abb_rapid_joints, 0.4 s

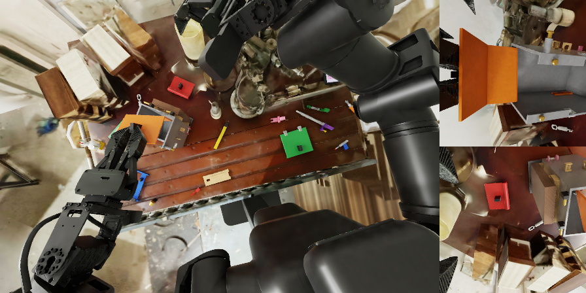R joints -81 -12 60 -85 17 18 76, 560 142 308, 31 53 -79, 57 57 60, 95. L joints 56 62 96 -142 -63 -59 -18, 385 334 347, 83 -25 -50, 29 96 0, 9. Camera 288 136 700, 1 1 -100, -25 -97 -1
T_ROB_R: MoveAbsJ [-81.1,-11.5,59.9,-85.4,16.9,17.8,76.0], vmax, fine, tool0;
T_ROB_R: g_MoveTo 94.6;
T_ROB_L: MoveAbsJ [55.6,61.9,95.7,-141.6,-62.8,-59.3,-18.1], vmax, fine, tool0;
T_ROB_L: g_MoveTo 9.1;

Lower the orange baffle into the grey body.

T_ROB_L: MoveAbsJ [53.3,61.5,91.5,-138.6,-79.4,-60.9,3.2], vmax, fine, tool0;
T_ROB_L: g_MoveTo 0.0;
